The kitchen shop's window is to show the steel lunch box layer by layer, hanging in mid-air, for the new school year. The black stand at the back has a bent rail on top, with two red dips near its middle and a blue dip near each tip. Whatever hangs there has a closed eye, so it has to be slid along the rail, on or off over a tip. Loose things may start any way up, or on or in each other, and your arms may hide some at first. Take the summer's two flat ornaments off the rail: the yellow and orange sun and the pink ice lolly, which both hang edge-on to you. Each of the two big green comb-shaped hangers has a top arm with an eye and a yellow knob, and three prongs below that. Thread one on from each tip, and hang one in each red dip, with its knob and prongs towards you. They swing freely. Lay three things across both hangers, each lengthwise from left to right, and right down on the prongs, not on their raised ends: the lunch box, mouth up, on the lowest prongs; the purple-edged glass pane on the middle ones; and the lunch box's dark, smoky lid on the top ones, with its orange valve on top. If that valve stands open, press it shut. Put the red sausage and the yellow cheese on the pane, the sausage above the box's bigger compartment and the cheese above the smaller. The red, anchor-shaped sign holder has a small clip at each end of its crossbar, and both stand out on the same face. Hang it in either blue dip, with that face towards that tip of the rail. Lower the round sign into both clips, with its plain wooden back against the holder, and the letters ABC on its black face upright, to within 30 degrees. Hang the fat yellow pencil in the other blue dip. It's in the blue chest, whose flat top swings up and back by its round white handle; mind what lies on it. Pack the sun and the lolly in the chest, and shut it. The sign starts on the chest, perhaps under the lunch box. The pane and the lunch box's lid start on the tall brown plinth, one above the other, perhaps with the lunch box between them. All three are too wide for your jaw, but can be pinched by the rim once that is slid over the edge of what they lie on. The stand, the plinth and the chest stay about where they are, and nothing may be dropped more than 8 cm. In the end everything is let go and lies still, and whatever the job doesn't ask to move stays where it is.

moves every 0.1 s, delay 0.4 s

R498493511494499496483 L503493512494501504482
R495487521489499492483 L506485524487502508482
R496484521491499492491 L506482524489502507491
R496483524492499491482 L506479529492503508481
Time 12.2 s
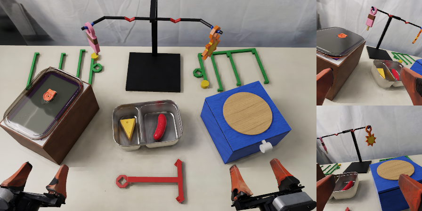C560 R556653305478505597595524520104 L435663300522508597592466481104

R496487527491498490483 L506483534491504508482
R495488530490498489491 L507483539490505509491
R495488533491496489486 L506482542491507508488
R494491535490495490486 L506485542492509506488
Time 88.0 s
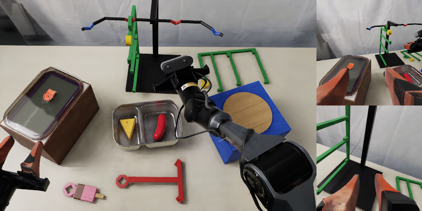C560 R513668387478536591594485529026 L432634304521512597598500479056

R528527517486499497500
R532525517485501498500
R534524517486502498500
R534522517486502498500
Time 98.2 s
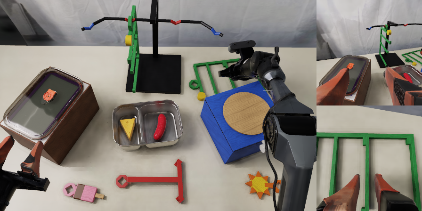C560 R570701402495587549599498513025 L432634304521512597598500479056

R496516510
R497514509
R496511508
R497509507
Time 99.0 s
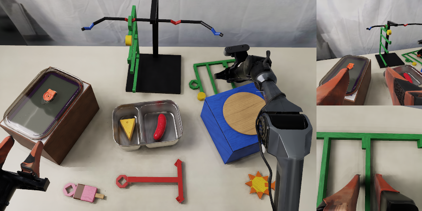C560 R568711406495587548599498514025 L432634304521512597598500479056

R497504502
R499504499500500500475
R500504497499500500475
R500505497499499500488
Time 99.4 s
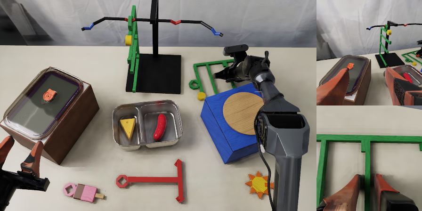C560 R568713408495587549599498514025 L432634304521512597598500479056

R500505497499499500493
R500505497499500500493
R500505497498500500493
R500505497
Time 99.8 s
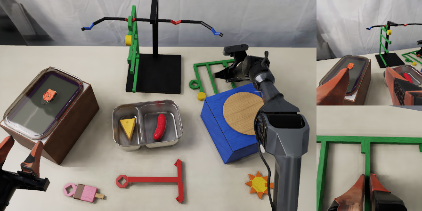C560 R568713408495587550599498513008 L432634304521512597598500479056

R500504497
R500504497
R500504497
R500504497
R500504497
R500503498
R500503498
R500503498
R500503499
R500503499
R500502499
R500502499
R500502499
R500502499
R500502499
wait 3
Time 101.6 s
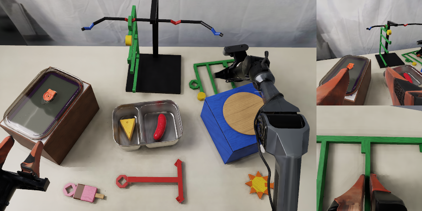C560 R568713408495587549599498513008 L432634304521512597598500479056

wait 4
R501488500501500500493 L512498509501504496489
R502475501 L524496518501508493489
R502467501502500500493 L530495522501510491493
R503462501503503501493 L535495525501511491500
R504457504506505503493 L537495526502511491500
R505454507508507505493 L536494525503511492500
R508447512512509506493 L538494524503511493500
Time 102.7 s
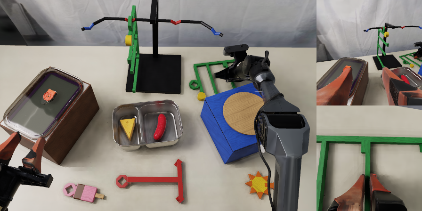C560 R568712407495588547599498514008 L437633308526510596596497474045

R510443515514511507493 L540494523503511493500
R510442516516512508493 L539493522503511493500
R510441517517513508493 L540490521504510492500
R511439517518514509493 L542488520504510492500
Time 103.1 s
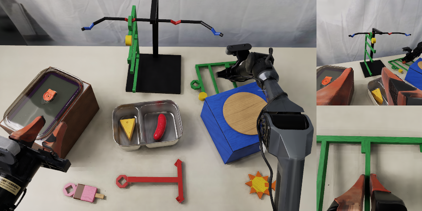C560 R570709404495589544599500510008 L447632316536506593593491464045

R511440516518513509493 L541488518504509492500
R511439514518513509493 L541488518505508492500
R512438513518513508493 L542489518505507491500
R512439512517513508493 L541489517505506491500
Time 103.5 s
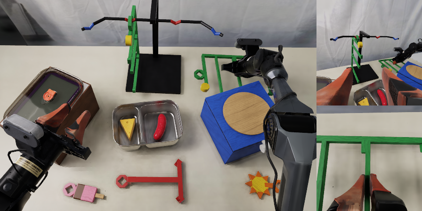C560 R573701405495586550600507498008 L459631323547501588587486453045

R512438511517514509493 L541489517505505491500
R512438508518514509493 L541489518505504491500
R512438507517513509493 L539489517505503490500
R512438506518513509493 L540490516506502490500
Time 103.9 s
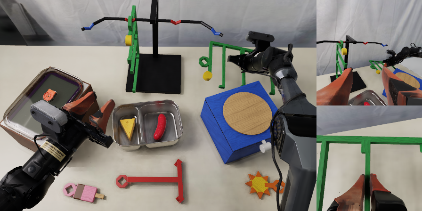C560 R576690407495581558597517485008 L474630331555494583581479445045

R512438504518514509493 L541491515507501489500
R512439503517514509493 L540491514507500489500
R512436500518515511493 L526493509505500493500
R512433496519516513493 L513494504503500496500
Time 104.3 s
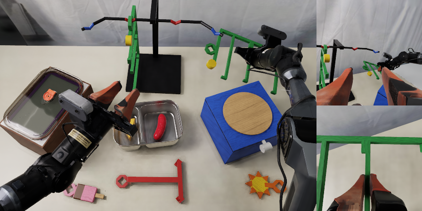C560 R579682407496577564593526475008 L486629336558486581577475441045

R511431492520518514493 L505496501
R510430489521518514493 L504497500
R506433485521518515493 L504498500
R503435482520517516493 L504498500
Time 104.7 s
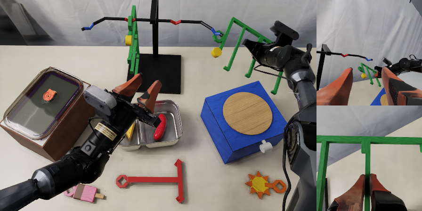C560 R582673405497571570585538464008 L497628340556476579574471439045

R497439477520517516493 L503498500
R491442472520516517493
R493450482517511511493
R487455482517508510493
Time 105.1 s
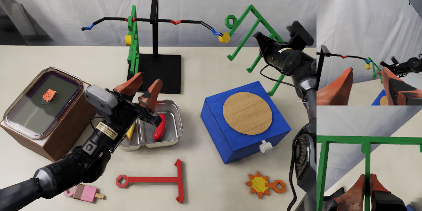C560 R584662400500563578571555455008 L497627341556475579574471439045

R481458478517508510493
R479459475517508511493
R476459474517507510493
R473460474518505509493
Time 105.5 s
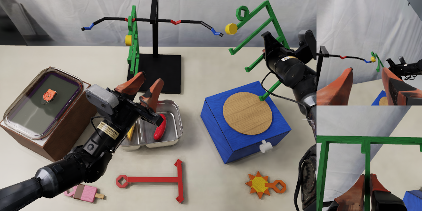C560 R582654391503556583553569451008 L498627341556475579573471439045

R472462474518504509493
R470464476518502509493
R468465478519500508493
R467466479520498507493
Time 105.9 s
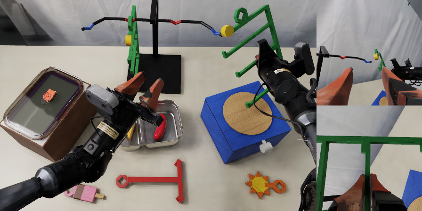C560 R573650381501550587541579454008 L498627341556475579573471439045

R464466483520495506493
R460466487520493505493
R458466490520492505493
R457468494519490504493
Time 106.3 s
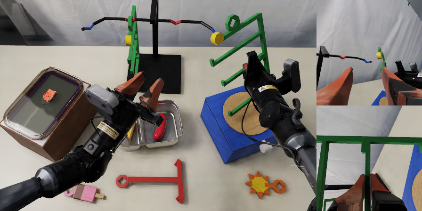C560 R563649373498543590533585460008 L498627341556475579573471439045

R457471497517489503493
R459473500516489502493
R470476502513492502493
R475479502511493502493
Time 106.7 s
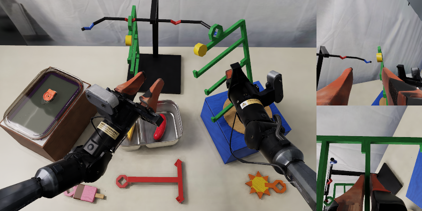C560 R550649368489534593532590471008 L498627341556475579573471439045

R478480503511494502493
R478480503511494502493
R481479503510494502493
R484477502510495502493
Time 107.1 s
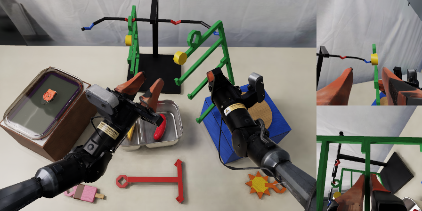C560 R537649367478528594534592481008 L498627341556475579573471439045

R485476503510496502493
R486474503510497502493
R487474503510497503493
R487472504511497503493
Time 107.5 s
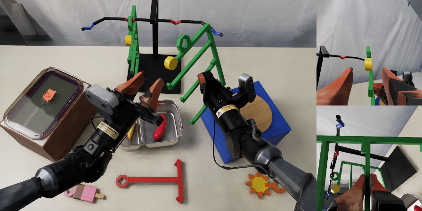C560 R532651367472527592536592484008 L498627341556475579573471439045

R488471504511497503493
R490470504511497503493
R493468504511498504493
R494468504511499504493
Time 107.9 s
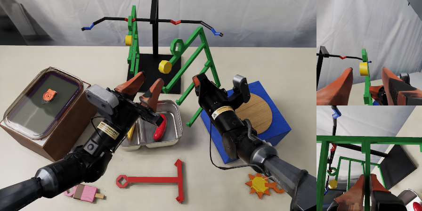C560 R528654367470528591537592484008 L498627341556475579573471439045

R496468504511499504493
R496468504510499504493
R496469504510499504493
R497473503508500503493
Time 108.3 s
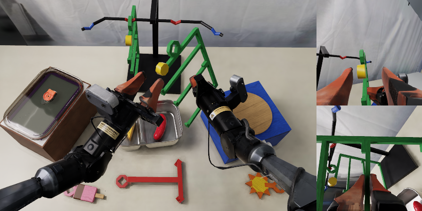C560 R527654367468528591538591486008 L498627341556475579573471439045

R499480501506500502493
R500487499504500501493
R500493499
R500498499
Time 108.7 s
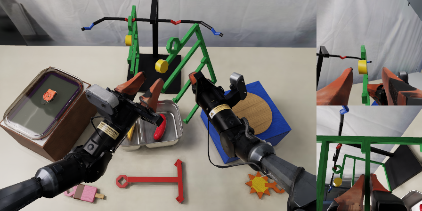C560 R526650368467523592536593490008 L498627341556475579573471439045

hold
hold
hold
L504500507
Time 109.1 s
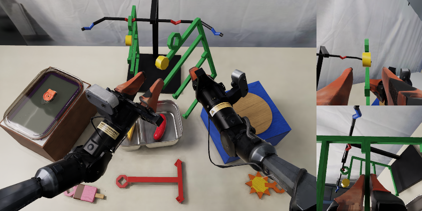C560 R526646368466518592535594494008 L498627341556475579573471439045

L508498514499501500500
L510497518
L510497518
L507499512
L506500510
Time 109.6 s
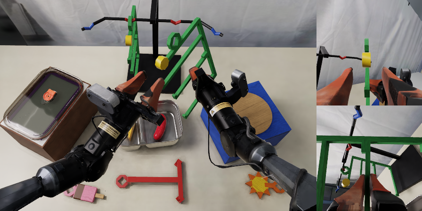C560 R526646368466518592535594495008 L499626342556475579573471438045

L505500510
L504500509
L504501509
L504501508
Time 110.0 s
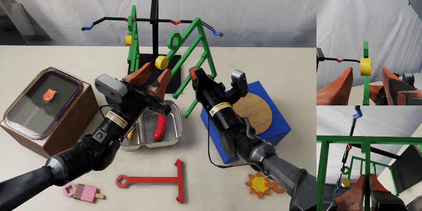C560 R526646368466518593535594495008 L502625346557474578573470438045

L504500509
L503500508
L501501505
L499502503
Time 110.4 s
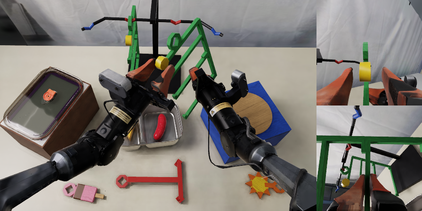C560 R526646368466518592535594494008 L504624349557475578573470438045

L498501501499500500461
L498500500499500500461
L498500500499500500476
L499500500500500500491
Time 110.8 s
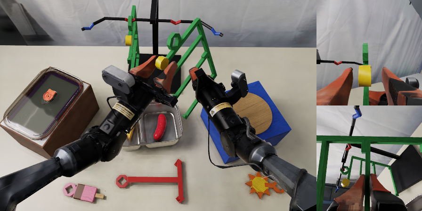C560 R526646368466518592535594494008 L505624350557475578573470438045

L499500500499500500491
L498500500499500500491
hold
hold
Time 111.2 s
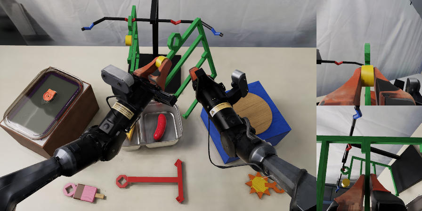C560 R526646368467518593535594495008 L505624351556475579573470438016

R500500500499500500519
R500500500499500500519
R505502488499500499513
R510504477497500499500 L499496499
R511503472497500499500 L499496499
R510503473497500499500 L499496499
R509505476497500499500 L499496499
R509506477497500498500 L499497499
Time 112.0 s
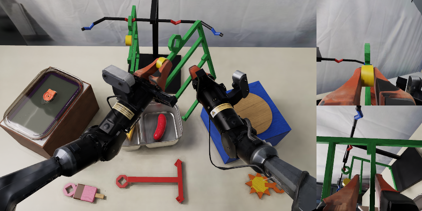C560 R526645366466517593535594495025 L505625351557477579573470439016

R513501476499500492516 L499497499
R516497475502499485516 L499497500
R518495475503499480524 L508495500502502504490
R520496475503499478517 L518492501504503508490
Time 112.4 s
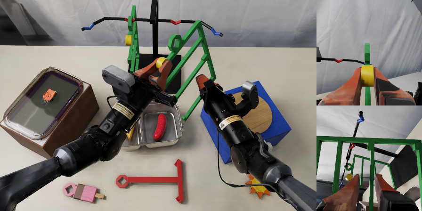C560 R530643356467517593535594495025 L505625351557477579573470439016

R522497474503499477511 L528490500504506514490
R523498474503500477500 L534491499504507518490
R522499473503500476500 L538497500505508521490
R521499473502499476500 L540501500507507522490
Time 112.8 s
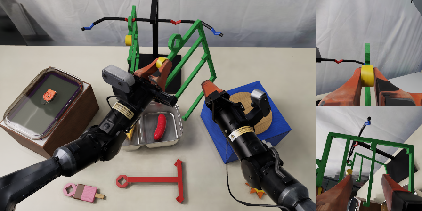C560 R534639349468517593547588500052 L506624351557476578573471438016

R522500473502500477500 L542507506509506523490
R521501472502500477500 L544512511510506523490
R519503474502500478500 L541521518507504519490
R516504477501500480500 L537528522504503514490
